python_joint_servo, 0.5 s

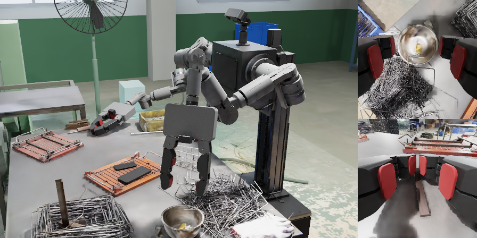R joints 128 -50 -109 -31 127 59 -101, 698 -421 30, 78 56 -27, 58 -82 -1, 14. L joints -154 -91 93 -82 17 134 -39, 532 588 182, 20 24 -95, 74 -67 -2, 106. Camera 949 1676 859, -32 -88 -34, -94 34 0
right.servo_j([2.239, -0.871, -1.907, -0.537, 2.222, 1.038, -1.763])
right.gripper.move(0.014)
left.servo_j([-2.681, -1.582, 1.617, -1.434, 0.297, 2.332, -0.683])
left.gripper.move(0.106)

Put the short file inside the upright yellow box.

right.gripper.move(0.032)
